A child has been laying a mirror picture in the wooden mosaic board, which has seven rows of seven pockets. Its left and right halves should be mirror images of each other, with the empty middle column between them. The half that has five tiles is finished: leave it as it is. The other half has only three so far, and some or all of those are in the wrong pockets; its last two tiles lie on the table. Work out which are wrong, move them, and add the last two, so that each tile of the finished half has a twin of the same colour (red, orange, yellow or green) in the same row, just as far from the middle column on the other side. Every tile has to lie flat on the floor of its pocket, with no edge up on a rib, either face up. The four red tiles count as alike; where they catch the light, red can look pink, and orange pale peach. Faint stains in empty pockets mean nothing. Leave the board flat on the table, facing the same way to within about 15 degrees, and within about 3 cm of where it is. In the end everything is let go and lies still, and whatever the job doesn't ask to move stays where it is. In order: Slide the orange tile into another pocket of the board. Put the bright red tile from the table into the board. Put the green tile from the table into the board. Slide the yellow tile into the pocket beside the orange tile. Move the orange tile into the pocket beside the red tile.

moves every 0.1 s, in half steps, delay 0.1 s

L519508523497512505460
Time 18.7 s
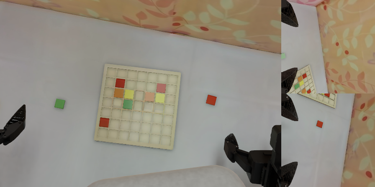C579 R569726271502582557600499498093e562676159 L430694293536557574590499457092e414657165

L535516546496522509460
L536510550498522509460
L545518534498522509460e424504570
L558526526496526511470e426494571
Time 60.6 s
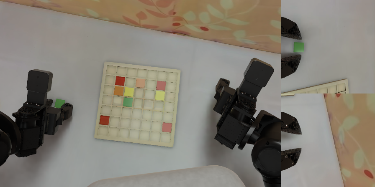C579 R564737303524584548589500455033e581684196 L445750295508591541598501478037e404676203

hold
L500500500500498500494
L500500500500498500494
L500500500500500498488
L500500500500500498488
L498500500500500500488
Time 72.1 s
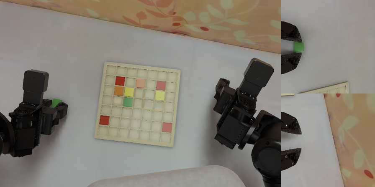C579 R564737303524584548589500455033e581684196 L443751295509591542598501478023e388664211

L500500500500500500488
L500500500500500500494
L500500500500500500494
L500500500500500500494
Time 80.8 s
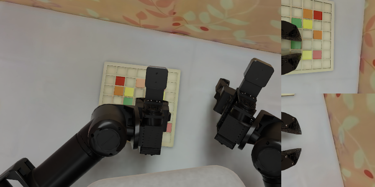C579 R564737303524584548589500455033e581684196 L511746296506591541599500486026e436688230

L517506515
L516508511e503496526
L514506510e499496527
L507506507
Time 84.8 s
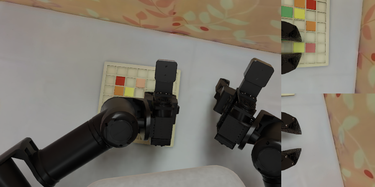C579 R564737303524584548589500455033e581684196 L516750300506591542599500486025e436686239

L500502498500500502495
L498502498500500502495
L498502498500500500495
L498502498500500500495
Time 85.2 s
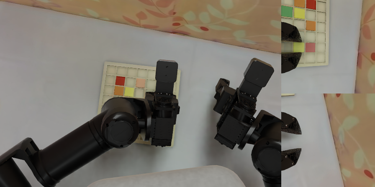C579 R564737303524584548589500455033e581684196 L516749300506590542599500486023e436686239

L498502498498500500508
hold
hold
hold
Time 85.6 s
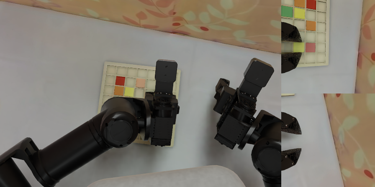C579 R564737303524584548589500455033e581684196 L516749300506591542599500486023e436686239

L500500502
L503498504
L505494505
L505490507
L505486507
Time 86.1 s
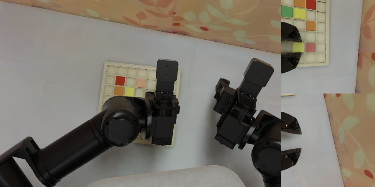C579 R564737303524584548589500455033e581684196 L516749300505591541599501486023e437686240

L507484507
L510478508e496494519
L509474506e494492522
L493478507
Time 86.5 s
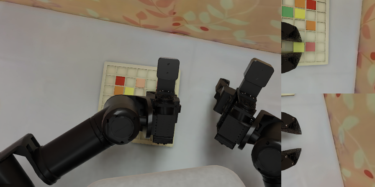C579 R564737303524584548589500455033e581684196 L516747300505591541599501486023e436686241

L483484505
L476494505
L480500504
L484502503
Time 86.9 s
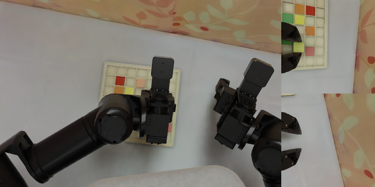C579 R564737303524584548589500455033e581684196 L511747300505591541599501486023e432685241

L489500504
L491498506
L493496505
L493496505
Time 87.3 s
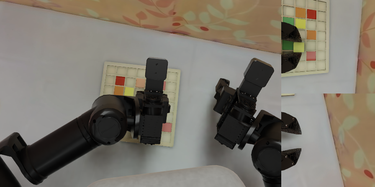C579 R564737303524584548589500455033e581684196 L509748300505591541599501486023e430685241

L497496505
L499498504
L503500506
L503498506
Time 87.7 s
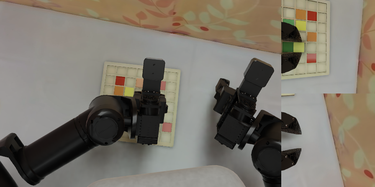C579 R564737303524584548589500455033e581684196 L508749300505591541599501486023e429684241

L503496504
L505494503
L505494505
L505494505
L505494503
L503494504
L503496504
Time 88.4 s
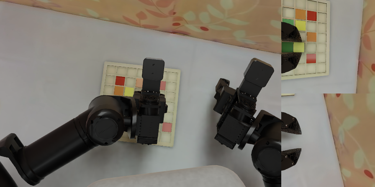C579 R564737303524584548589500455033e581684196 L508749300505591541599500486023e429684241

L502498502
L500498502
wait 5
L500502502
hold
hold
L500504500
L500504500
L498504500
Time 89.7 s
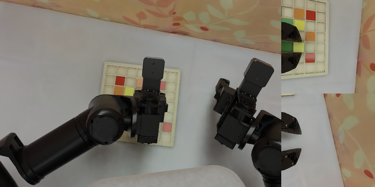C579 R564737303524584548589500455033e581684196 L508749301505591541599500486023e429684241

L500504500
L500504500
hold
hold
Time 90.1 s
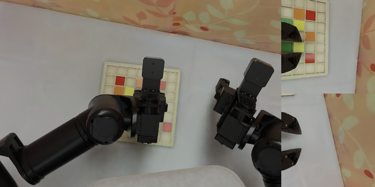C579 R564737303524584548589500455033e581684196 L508749301505591541599500486023e429684241

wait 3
L500500500500500500514
L500500500500500500510
L500500500500500500507
hold
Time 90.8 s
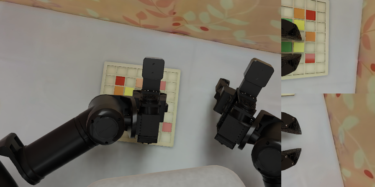C579 R564737303524584548589500455033e581684196 L508749301505591541599500486033e429684241

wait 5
L500492500
L500484500
L500488500
L500494502
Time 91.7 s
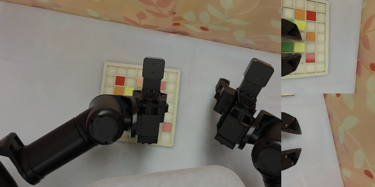C579 R564737303524584548589500455033e581684196 L509747301506591541599500486033e429684241

hold
hold
L489492514500500500493
L479486526500500502493
L475484531502500502494
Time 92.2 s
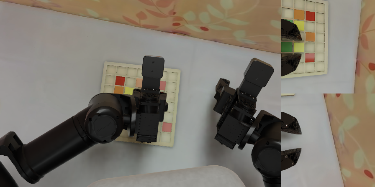C579 R564737303524584548589500455033e581684196 L507746303505591541599501486028e428684242

L482496524
L485506519
L485510515
L486508513
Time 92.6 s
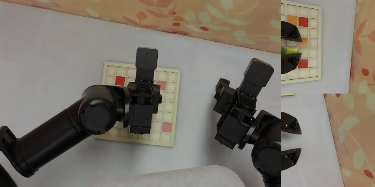C579 R564737303524584548589500455033e581684196 L504746307506591542599500486026e426683244

L490506510
L490506510
L490506510
L491504508
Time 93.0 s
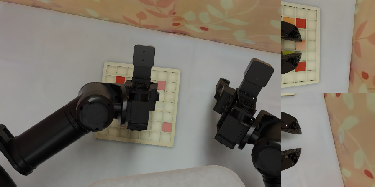C579 R564737303524584548589500455033e581684196 L503748308506591542599500486026e426682244

L495506505
L494508503
L496506503
L496502501
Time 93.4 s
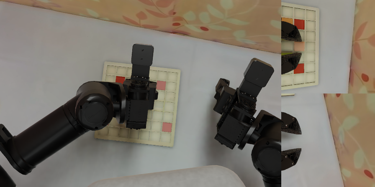C579 R564737303524584548589500455033e581684196 L503748309506591542599500486026e425682245

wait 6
L500502500
L500504500
L500504500
L498504498
L500504498
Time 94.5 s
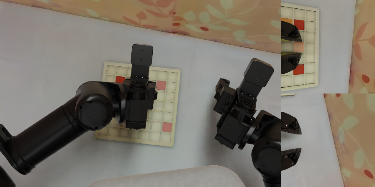C579 R564737303524584548589500455033e581684196 L502749309505591542599501486026e425682245

L500506498
L500506498
L500506498
L500504498
L500504498
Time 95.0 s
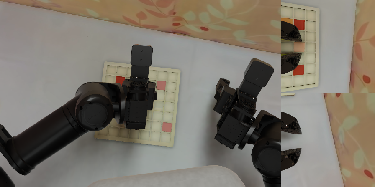C579 R564737303524584548589500455033e581684196 L502750309506591542599500486026e425682244

L500504498
L500504498
L500504498
L498504498
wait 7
L500504498500500500495
L500504498500500500495
L498504498498500500495
L497504496498500502495
L497504496498500502495
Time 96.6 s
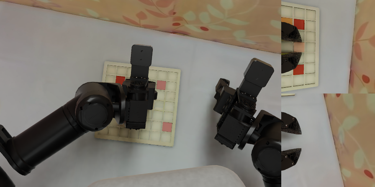C579 R564737303524584548589500455033e581684196 L502749309506590542599500486023e425682244

L497504496500500500495
L498504498500500500508
L498504498
L497502496
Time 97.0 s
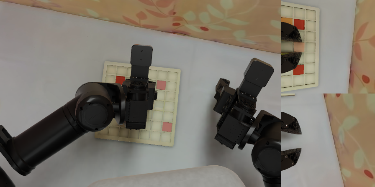C579 R564737303524584548589500455033e581684196 L502750309506590542599500486023e425682244

L497502496
L498504498
L498504498
L498502498
L498502498
L498502498
L498502498
L498502498
L498502498
L498502498
L500500500
L500498502
L503494504
L503492506
L503488507
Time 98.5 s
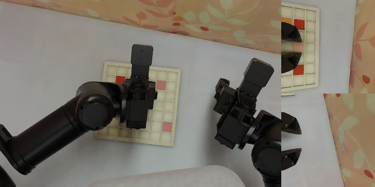C579 R564737303524584548589500455033e581684196 L502749309505591542599501486023e426682245

L505484507
L505478507
L507476507
L516474499
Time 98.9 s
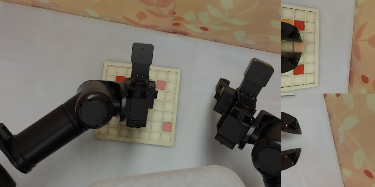C579 R564737303524584548589500455033e581684196 L502747309505591541599501486023e426682245

L523474492
L541480478
L545490469
L545496469
